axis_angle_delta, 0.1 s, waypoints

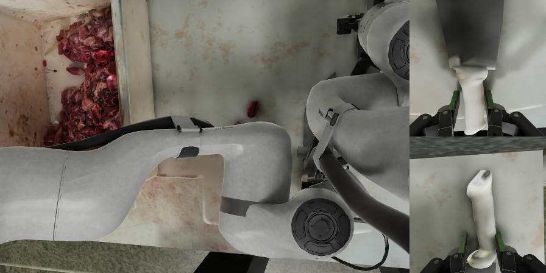R 622 -107 17, 31 5 -95, 0 -100 -5, 42. L 253 3 22, -17 6 -98, -11 -99 -4, 41. Camera 453 -14 841, -6 28 -96, -2 -96 -28

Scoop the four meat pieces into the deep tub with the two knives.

right position: 0.1 -1.0 0.1; rotation: -0.02 1.00 -0.05 11.0; gripper: 0.2
left position: -0.2 0.2 0.0; rotation: 0.99 -0.03 0.15 3.2; gripper: 0.1
